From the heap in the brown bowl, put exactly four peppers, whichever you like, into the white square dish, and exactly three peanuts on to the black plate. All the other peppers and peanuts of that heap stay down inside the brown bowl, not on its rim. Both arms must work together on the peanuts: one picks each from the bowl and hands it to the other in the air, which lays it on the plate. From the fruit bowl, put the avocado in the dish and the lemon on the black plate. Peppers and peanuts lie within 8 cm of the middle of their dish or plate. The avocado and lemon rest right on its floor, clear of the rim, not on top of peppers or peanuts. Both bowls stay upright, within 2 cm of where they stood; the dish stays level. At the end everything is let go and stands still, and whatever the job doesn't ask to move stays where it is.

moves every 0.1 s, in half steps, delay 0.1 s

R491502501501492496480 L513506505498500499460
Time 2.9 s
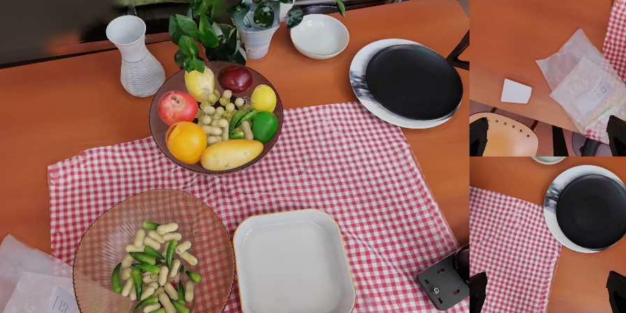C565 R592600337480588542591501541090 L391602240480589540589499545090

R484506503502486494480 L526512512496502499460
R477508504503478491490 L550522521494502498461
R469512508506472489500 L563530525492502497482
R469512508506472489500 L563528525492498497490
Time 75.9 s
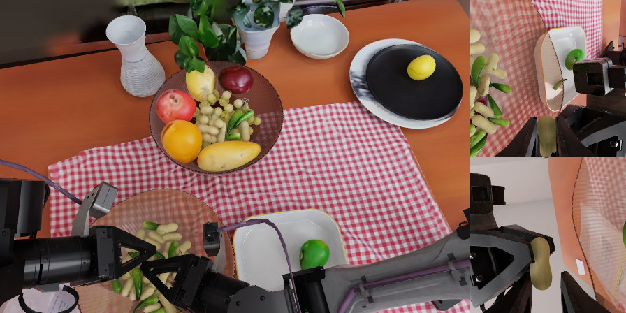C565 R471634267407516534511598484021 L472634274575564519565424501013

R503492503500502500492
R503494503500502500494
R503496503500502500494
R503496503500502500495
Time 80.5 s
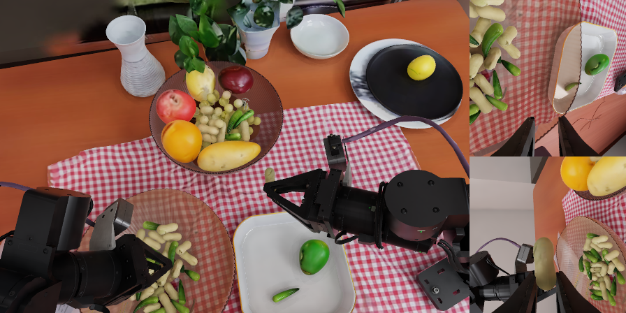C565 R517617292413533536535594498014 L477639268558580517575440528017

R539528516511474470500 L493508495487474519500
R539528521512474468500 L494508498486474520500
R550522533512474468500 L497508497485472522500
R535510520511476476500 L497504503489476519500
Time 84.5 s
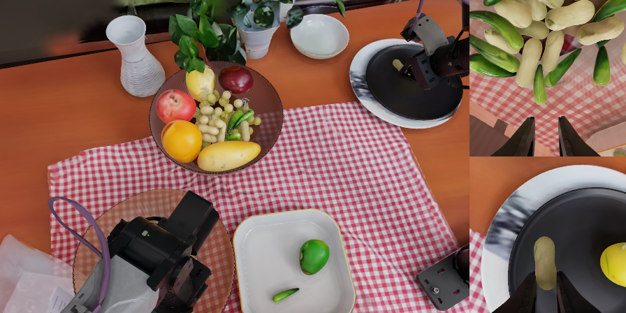C565 R597655370473586542583499555014 L482659257505598483558511581017

R508554531498488495500
R494564515490490498500
R488572508487492501500
R488564504486492503500
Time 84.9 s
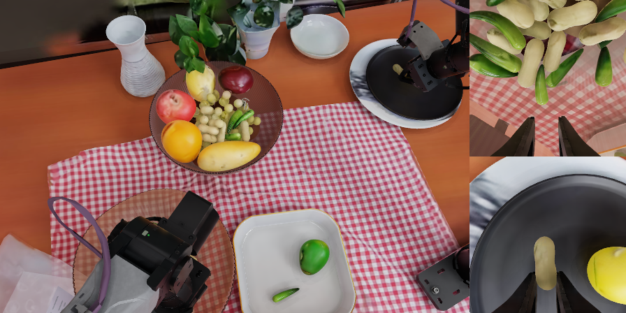C565 R601664373477589539581496558014 L482659257504598483558512581017

R488546504490494505500
R486528508493494506500
R486520508496496505500
R486516508498496506514
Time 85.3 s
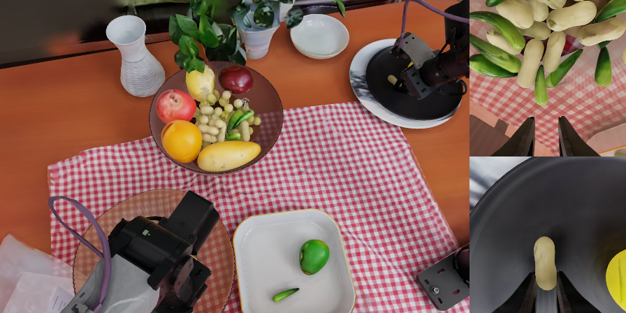C565 R601670372477591533581499559014 L482659257504598483558512581017

R485516505498496506512
R485516505497496508507
R486516503495496507500
R486492510502496507500
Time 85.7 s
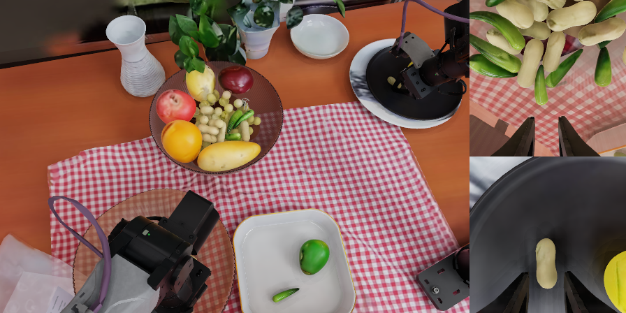C565 R601670372478591534581498559025 L482659257504598483558512581017

R486470516511494506500
R486470516511494506500
R485454518515496506500
R485446518517496506500
R485446518515496506500
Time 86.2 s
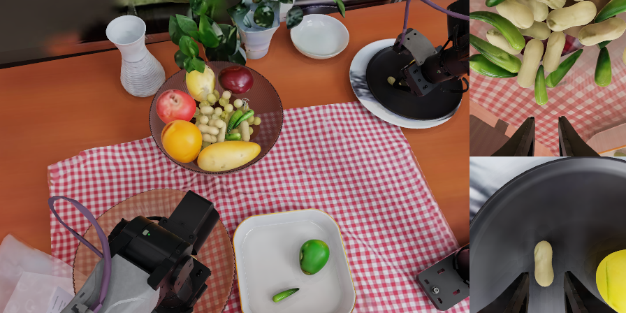C565 R601667373478590537581496559025 L482659257504598483558512581017

R484454515512496507500
R485464512511496506500
R485470512508494507500
R483470511508494507500
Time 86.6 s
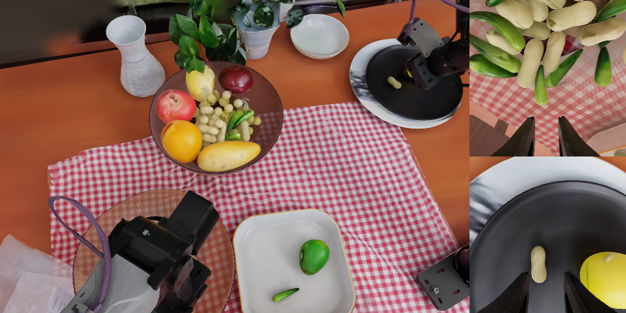C565 R601661375478588542581492559025 L482659257504598483558512581017

R483470511508494507500
R483468511508494507500
R483466511511494506500
R484472509508494507500
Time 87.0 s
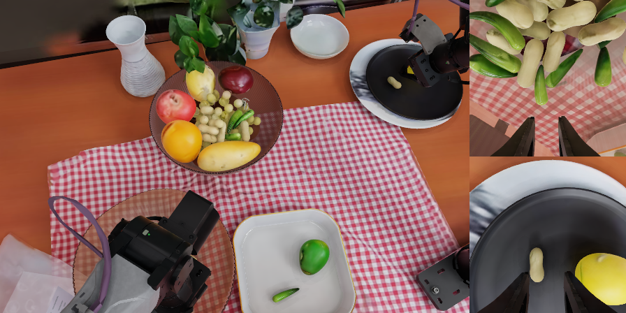C565 R601659375478587544581491558025 L482659257504598483558512581017

R484480509506494507500
R485488507504494506500
R485490507502494507500
R485490507502494507500
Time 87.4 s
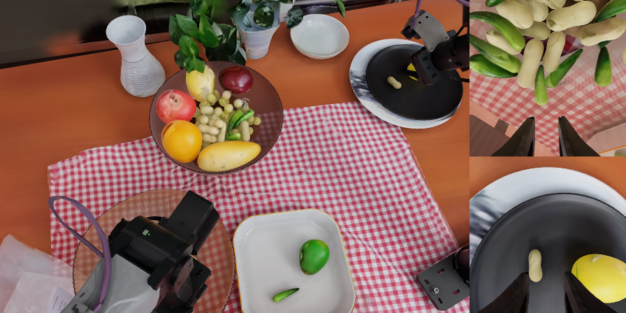C565 R601657376478586546581490558025 L482659257504598483558512581017

R485490507502494507500
R483490506502494507500
R483490506502494507500
R483492506502496507500
R483494505502496507500
R483494505502496507500
R483494505502496507500
R483494505502496507500
R483494505502496507500
R485494505502496505500
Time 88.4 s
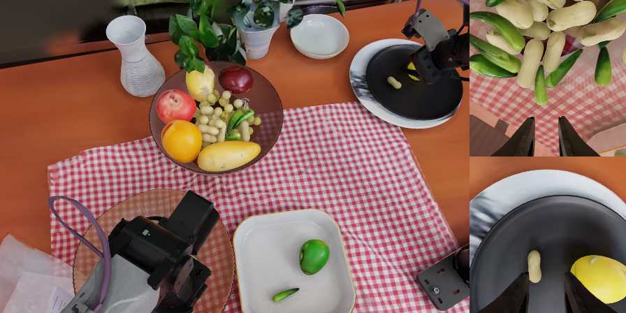C565 R601656376477586546581490558025 L482659257504598483558512581017

R490496505502496505500
R494496504
R494496504
R494496504
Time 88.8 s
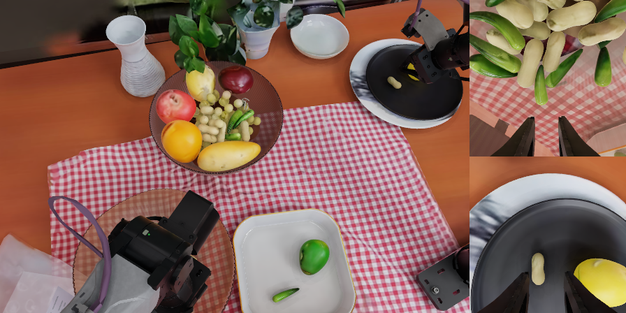C565 R600656376475585546580491559025 L482659257504598483558512581017

R496498505
R496498505
R496498505
R496498505
R498498506
R498498506
R498498506
R499498504
R499498504
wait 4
L502516494497500503500
L502532490492500505500
L499542487488498508500
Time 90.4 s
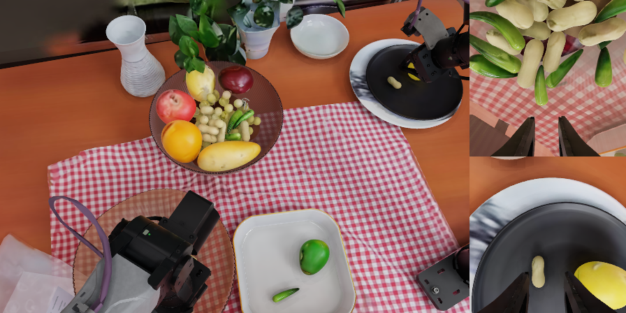C565 R600656377474584547580491560025 L482660257504598482558513580017

L497546486486498508500
L498536489491498507500
L497526490493498506500
L498518493
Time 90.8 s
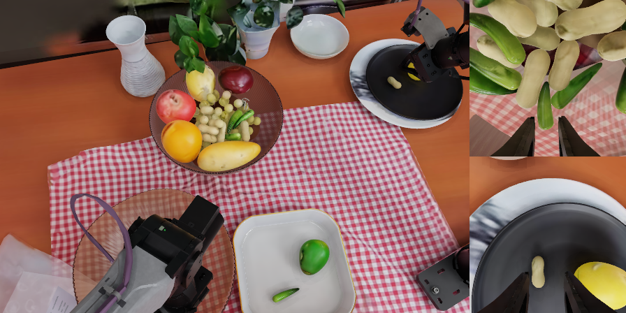C565 R600655377474584547580491560025 L481667255499597475558521579017

L500512496497498503500
L499510497
L499508497
L501504498
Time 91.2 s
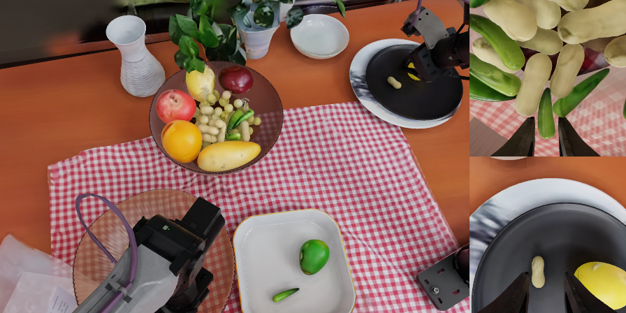C565 R600655377474584547580491560025 L481668254498596474558522579017

hold
L501502498500498500495
L501502498500498500495
L502496501502498501494
L502492501503498499495
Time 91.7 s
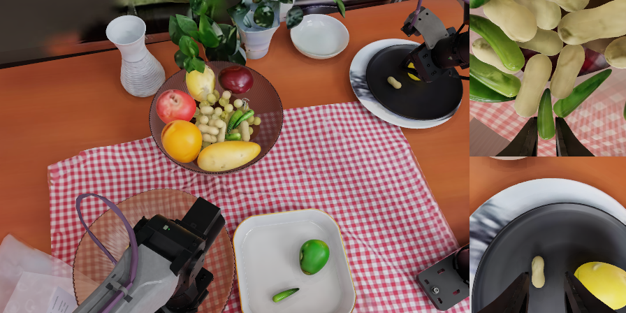C565 R600655377474584547580491560025 L481668254498596474558523579012

L504490501503498499495
L504490501503498499495
L502490501503498499495
L504490501503498499506
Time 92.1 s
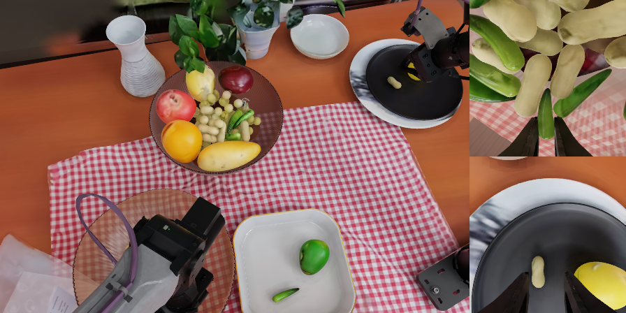C565 R600655377474584547580491560025 L481668254498596474558523579011

L506470507508498495500
L508450512516498491500
L513412518527498484500
L515376523535498479500
